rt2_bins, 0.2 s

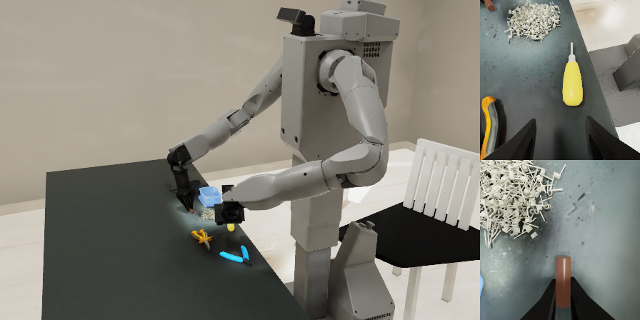R 541 -66 14, -12 41 -90, 96 29 1, 13. L 461 187 68, -16 -70 -69, -97 23 0, 42. Camera 959 1704 881, -32 -88 -34, -94 34 0

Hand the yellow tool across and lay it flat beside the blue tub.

0 128 128 143 128 129 128 255 123 125 126 130 128 125 131
